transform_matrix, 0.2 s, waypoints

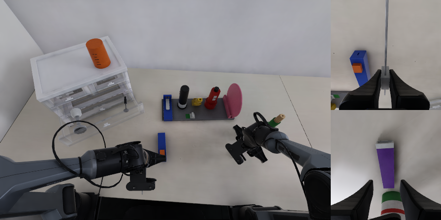R 257 -336 47, 16 -29 -94, 86 52 -2, 42. L 154 85 115, 23 2 -97, -10 100 0, 11. Camera 3 -2 709, 53 3 -85, 7 -100 1
right matrix: -0.492 0.856 0.156 0.257 0.804 0.516 -0.294 -0.336 -0.332 -0.019 -0.943 0.047; gripper: 0.042
left matrix: -0.968 -0.095 0.230 0.154 -0.094 0.995 0.018 0.085 -0.231 -0.004 -0.973 0.115; gripper: 0.011

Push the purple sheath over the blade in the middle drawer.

right matrix: -0.511 0.835 0.206 0.263 0.778 0.551 -0.303 -0.345 -0.366 0.005 -0.930 0.055; gripper: 0.043
left gripper: 0.000
